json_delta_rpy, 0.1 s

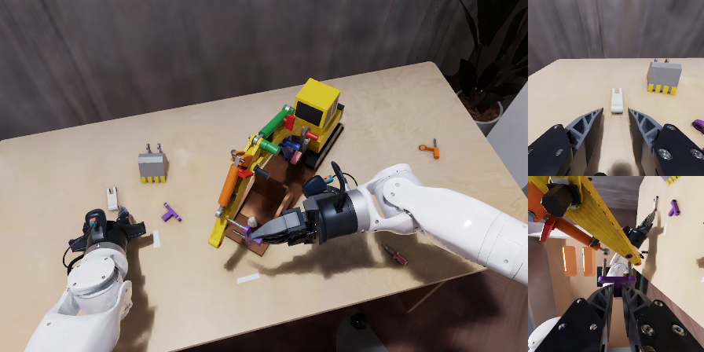R 354 4 189, -1 100 -5, 3 -5 -100, 12. L 559 291 19, 88 4 -48, 5 -100 0, 37. Camera 84 62 819, 52 -12 -84, -23 -97 0

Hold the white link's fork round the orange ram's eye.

{"right": {"grip": 0.00}, "left": {"position": {"x": 4.7, "y": 0.1, "z": -2.8}, "grip": 0.45}}
